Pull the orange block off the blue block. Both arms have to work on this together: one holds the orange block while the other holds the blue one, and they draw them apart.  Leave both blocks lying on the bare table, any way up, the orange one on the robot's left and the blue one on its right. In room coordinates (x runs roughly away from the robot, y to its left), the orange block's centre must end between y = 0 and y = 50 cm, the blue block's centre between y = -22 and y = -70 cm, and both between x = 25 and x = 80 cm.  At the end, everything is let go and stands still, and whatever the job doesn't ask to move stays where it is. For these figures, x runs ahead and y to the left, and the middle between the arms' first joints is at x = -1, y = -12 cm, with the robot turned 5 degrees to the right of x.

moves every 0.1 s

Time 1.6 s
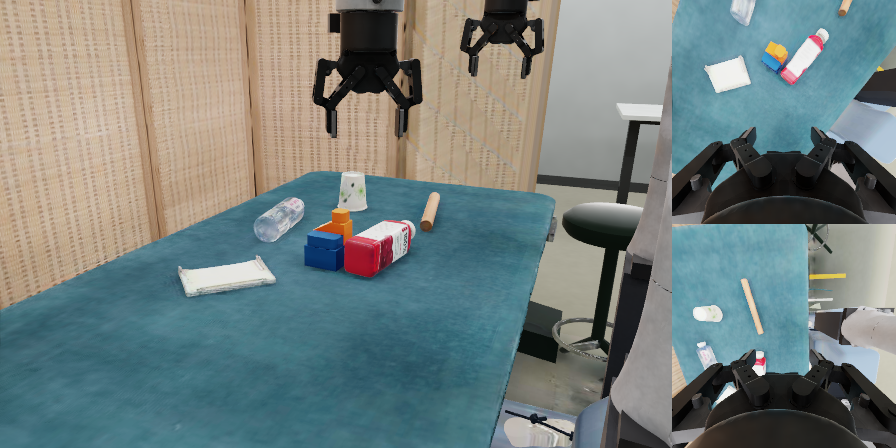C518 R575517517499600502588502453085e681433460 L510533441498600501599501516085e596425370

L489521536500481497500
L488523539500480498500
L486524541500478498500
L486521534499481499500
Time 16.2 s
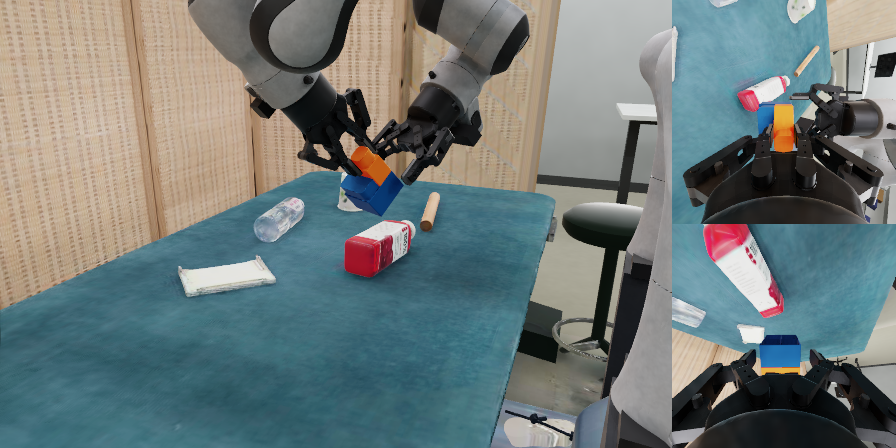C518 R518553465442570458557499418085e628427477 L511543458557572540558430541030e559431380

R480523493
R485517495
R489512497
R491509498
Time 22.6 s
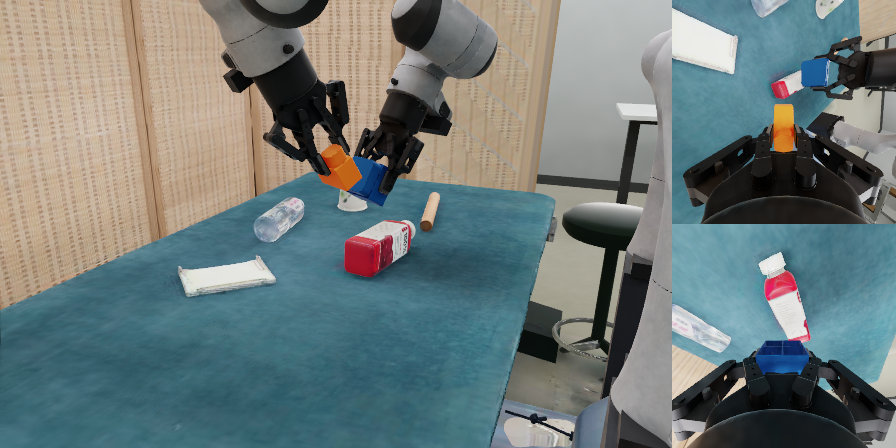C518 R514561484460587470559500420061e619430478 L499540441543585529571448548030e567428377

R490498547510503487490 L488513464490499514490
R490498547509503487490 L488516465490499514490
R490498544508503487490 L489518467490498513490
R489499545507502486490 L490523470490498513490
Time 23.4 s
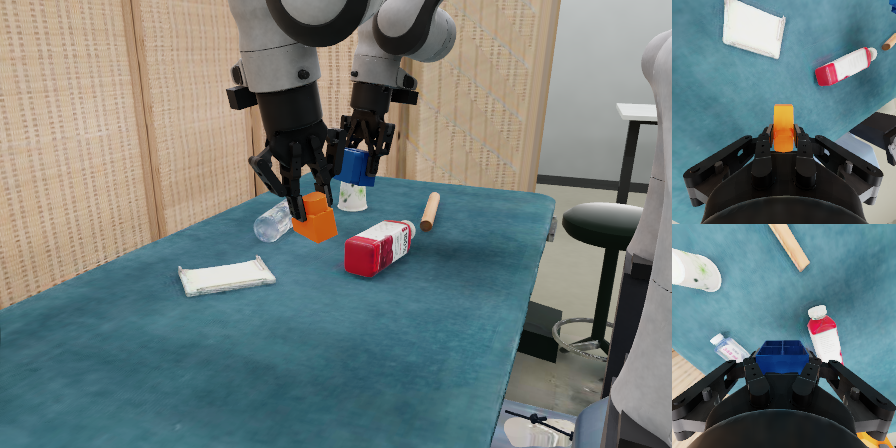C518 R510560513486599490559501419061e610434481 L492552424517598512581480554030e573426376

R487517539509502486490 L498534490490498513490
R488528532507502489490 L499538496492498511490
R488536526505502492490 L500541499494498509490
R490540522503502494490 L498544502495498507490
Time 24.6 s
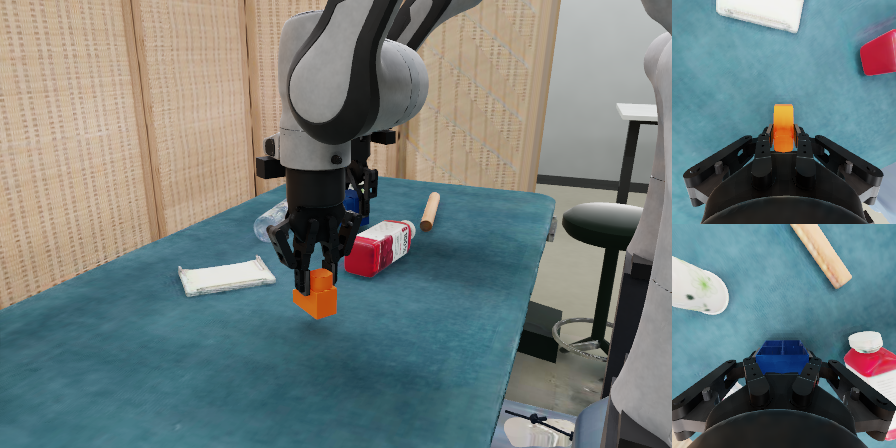C518 R509586528504600503558500419061e589451482 L494578420499600500583501556030e560431379

R491508496497501504490 L493520505
R491508497497501504490 L493520505
R490508497497501504490 L492520504
R490508497497501504490 L492520504
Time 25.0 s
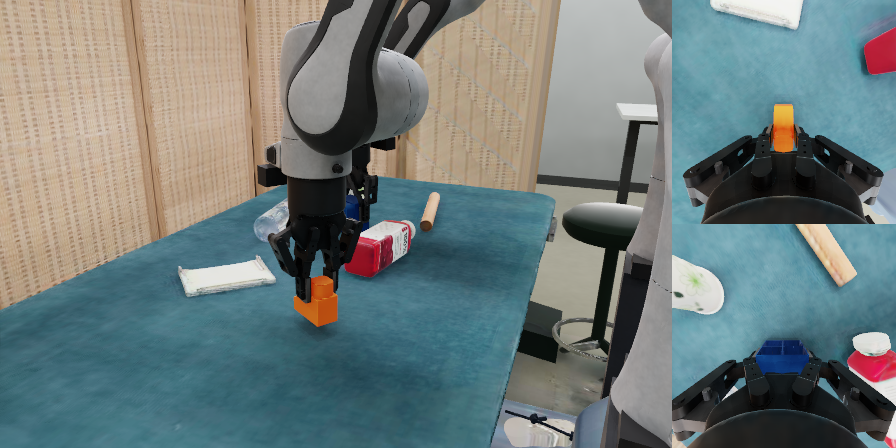C518 R509588528504600503558500419061e587452482 L494581420499600500583501555030e558432379

R490505497497501504490 L492517504
R490502497497501505490 L492515505
R491502497497501504490 L491513505
R491502497497501504490 L491511505
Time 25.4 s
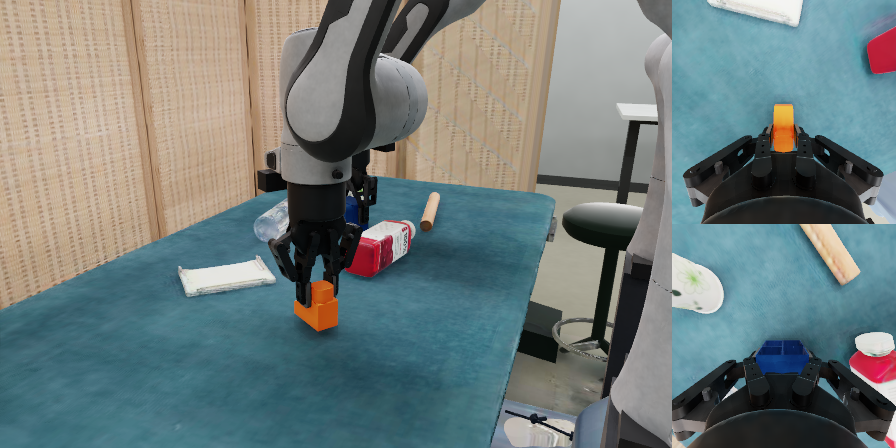C518 R508589528504600502558500419061e587453483 L494582420499600500583501556030e556433380

R492502497497502504490 L491511504
R492502497497502504490 L492511504
R493502497498501503490 L493510504
R494502497499501503490 L495509503
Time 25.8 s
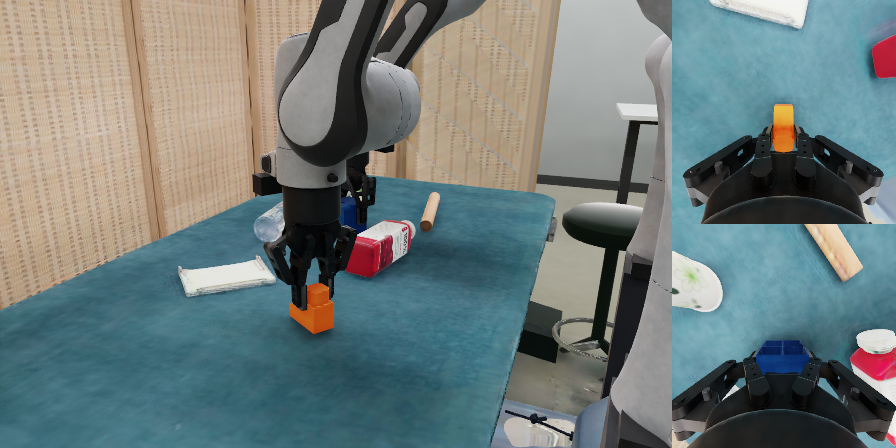C518 R507589528502600501557500418061e587453483 L492584420499600500582501557030e554434380

R495502498 L498506502
R497501498
R500500500 L500500500
L500500500
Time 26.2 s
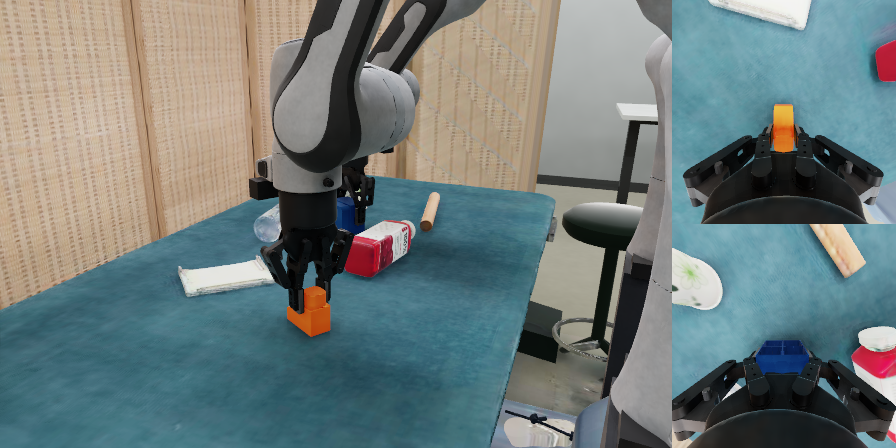C518 R507589528501600500557500418061e587453483 L491585421500600500582500557030e552435381

hold
hold
hold
hold
hold
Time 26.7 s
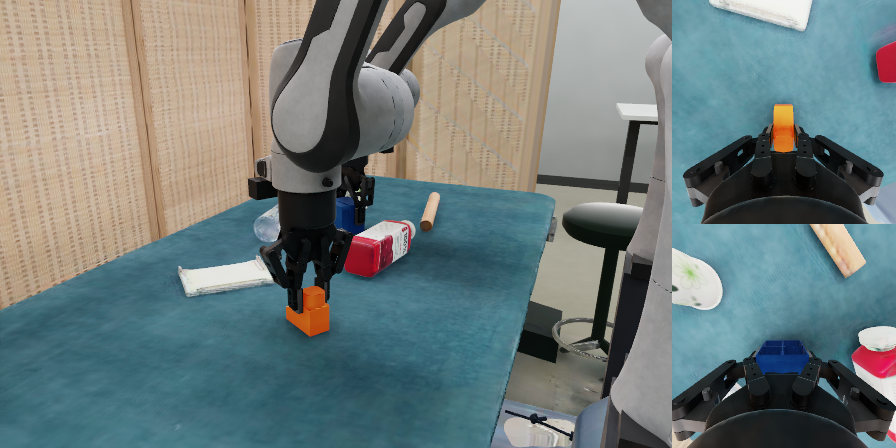C518 R507589528500600500557500418061e587453483 L491585421500600500582500557030e552435381

R501500500500500500524 L501500499500500500540
R501500500500500500524 L501500499500500500540
R501500500500500499524 L501500499500500500540
R501500500500500499518 L501499499500500500540
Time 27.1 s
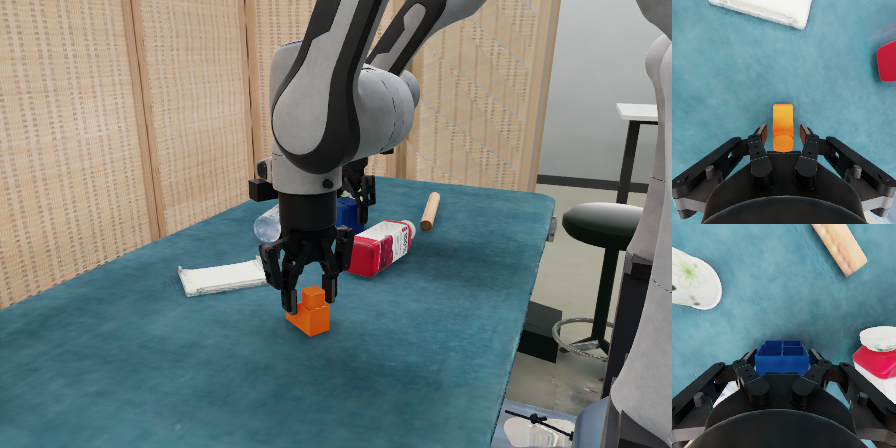C518 R506590528500600501557500418081e587453483 L491586421500600500582500557052e551435381

R501498500 L500498500500500500533
R500496500 L499497500500500501520
R500496500 L499497500500500501507
R500496500 L500497500
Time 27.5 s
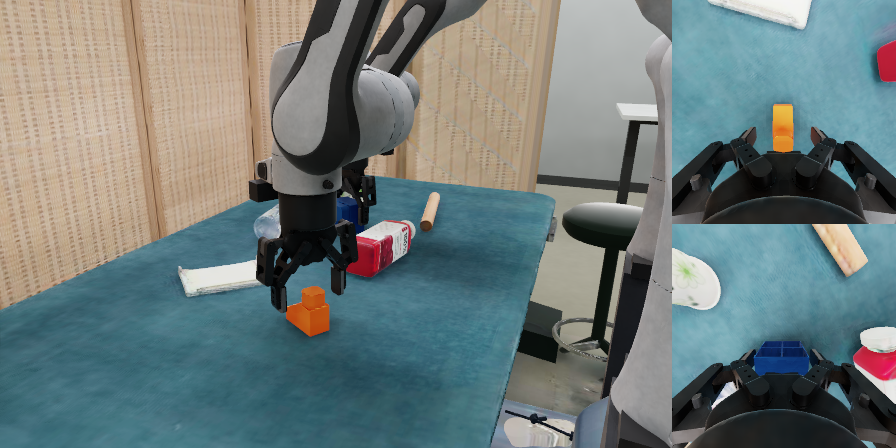C518 R507590528501600501557500418085e586453483 L491586421500600500582500557085e551435381

R500496500 L500497499
R501496500 L500497499
R502497500 L501497499
R502497500 L501497499
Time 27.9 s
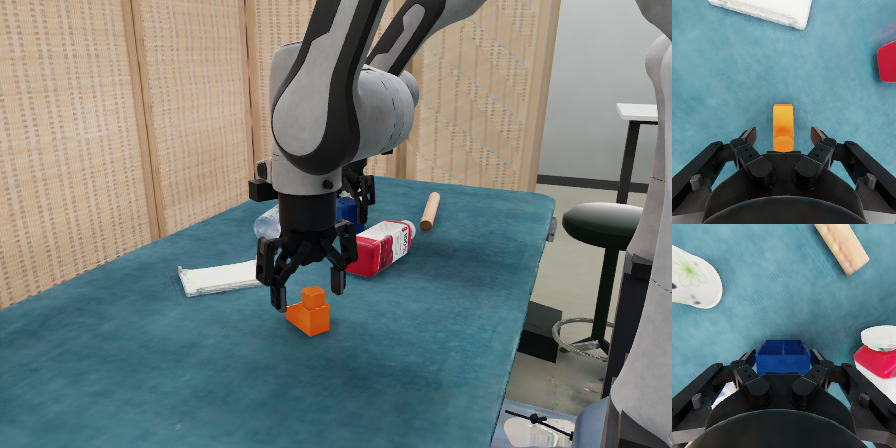C518 R506590528500600501557500418085e586453483 L491586421500600500582500557085e551435381

R503498500 L501497499
R502498500 L501497499
R502487500 L501487499
R501477499 L501476499
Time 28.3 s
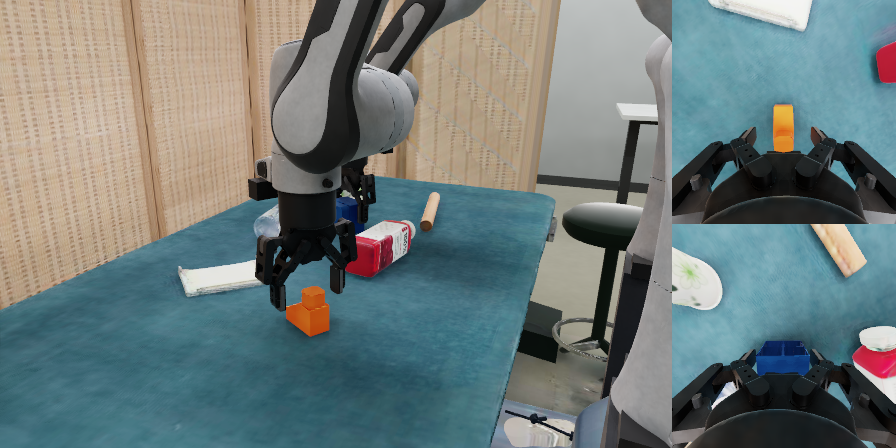C518 R506589528501600500557500418085e587453483 L491585421499600500582500557085e551435381

R501459499 L502459499
R501445499 L505444498
R502442498 L507440498
R503444497 L507442497
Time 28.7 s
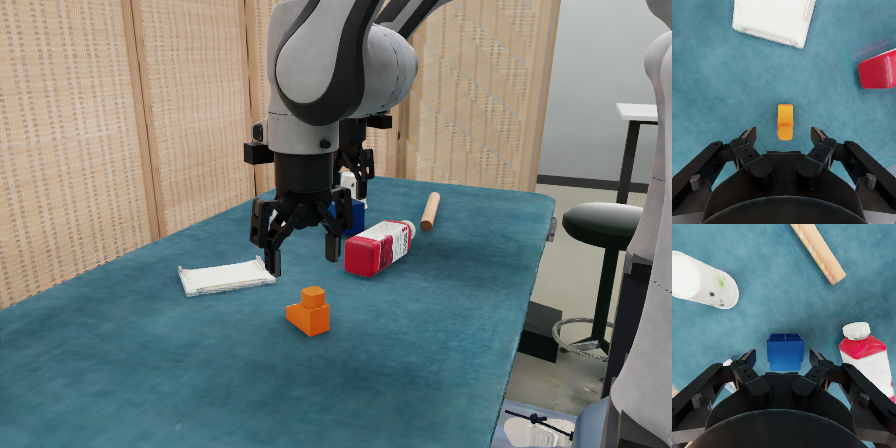C518 R505575528501600499557499418085e593447483 L489571422498600499581502559085e562430379

R505464497 L508461496501502498500
R506483498 L509480496501502497500
R507498498 L510496496501502496500
R508507499503500499500 L510505497502502496500
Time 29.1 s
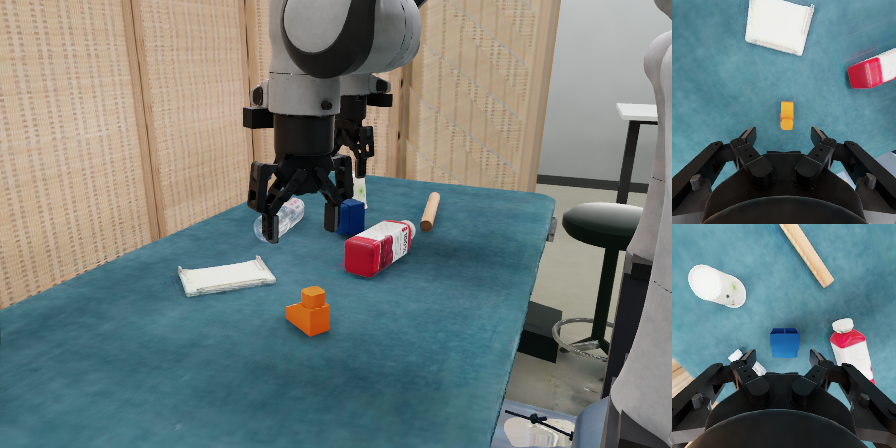C518 R505566528499600498557499418085e597443483 L489562422496600498581504559085e571427378

R507508499503500498500 L509507498502502496500
R505506499503500499500 L508506499502502496500
R502504500 L505504499502502497500
R500502501 L503502500
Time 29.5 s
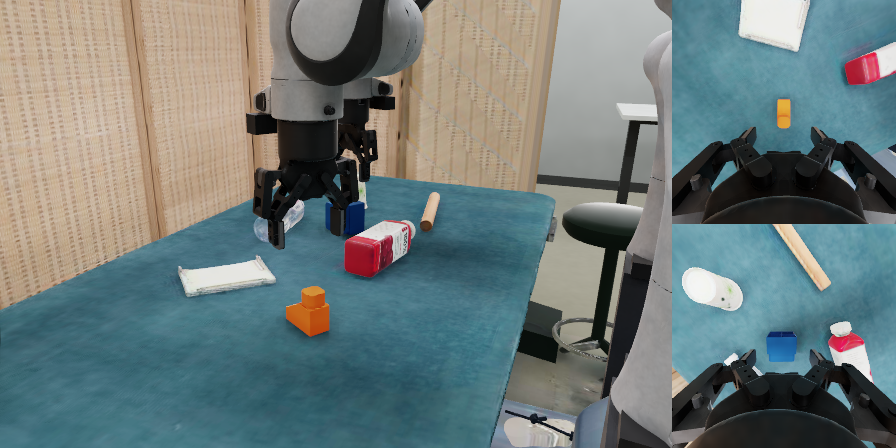C518 R507568527502600500557499418085e597443482 L491564421499600500582501558085e571427378

R499501502
R499500502
hold
hold
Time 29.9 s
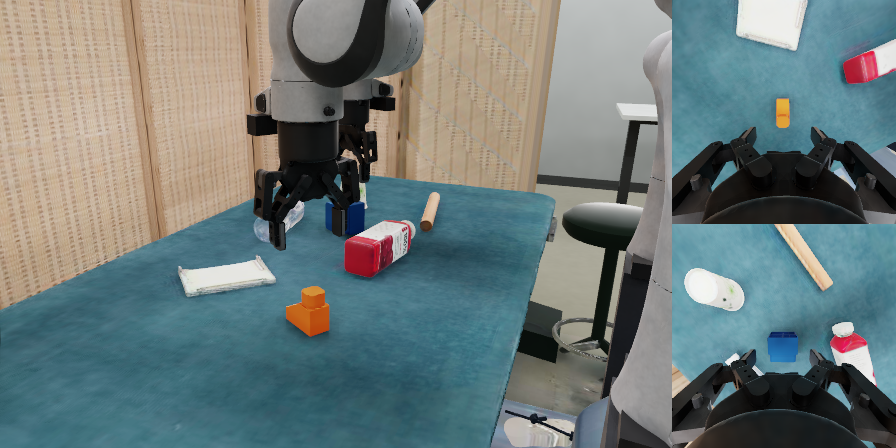C518 R507568528501600501557500418085e597443482 L492564421500600501582500557085e571427378

hold
hold
hold
hold
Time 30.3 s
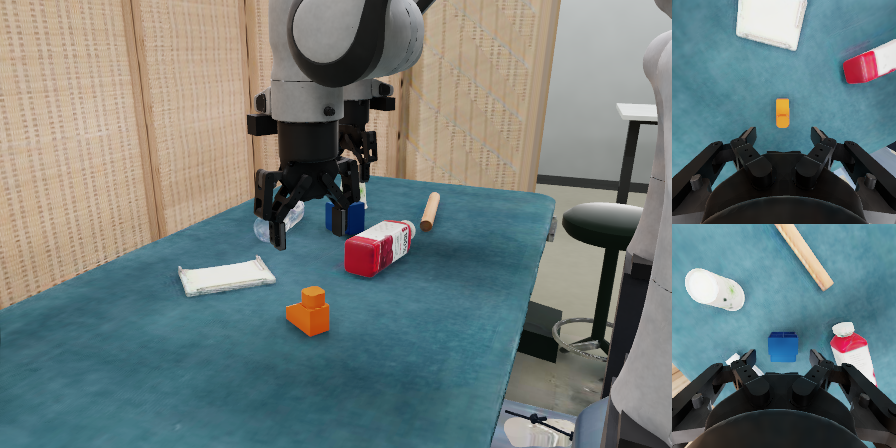C518 R507568528501600501557500418085e597443482 L492564421500600501582500557085e571427378

hold
hold
hold
hold
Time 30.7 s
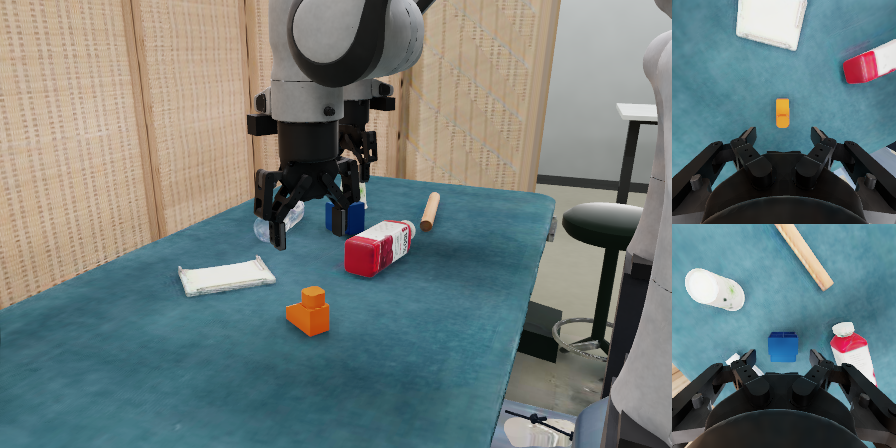C518 R507568528501600501557500418085e597443482 L492564421500600501582500557085e571427378

hold
hold
hold
hold
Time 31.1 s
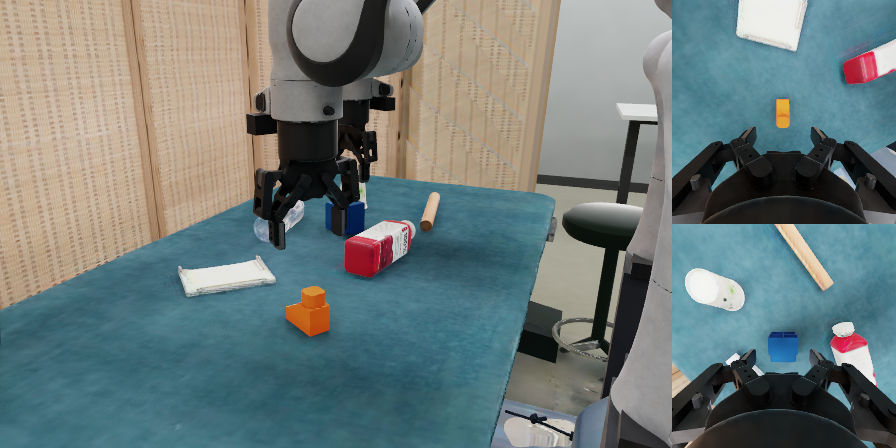C518 R507568528501600501557500418085e597443482 L491564421499600501582500557085e571427378

done
